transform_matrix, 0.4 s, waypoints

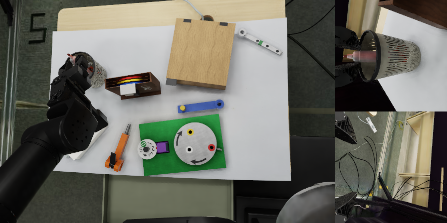R 486 -335 195, 79 22 -57, 27 -96 0, 92. L 371 630 130, 63 37 -68, -50 87 0, 24. Camera 147 216 865, 10 17 -98, 3 -99 -17
right matrix: 0.549 0.271 0.791 0.486 0.153 -0.963 0.224 -0.335 0.822 -0.002 -0.570 0.195; gripper: 0.092
left matrix: -0.590 -0.501 0.634 0.371 -0.339 0.866 0.368 0.630 -0.733 0.002 -0.680 0.130; gripper: 0.024

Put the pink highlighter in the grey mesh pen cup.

left matrix: -0.590 -0.500 0.634 0.370 -0.342 0.866 0.365 0.629 -0.732 -0.002 -0.682 0.120; gripper: 0.008
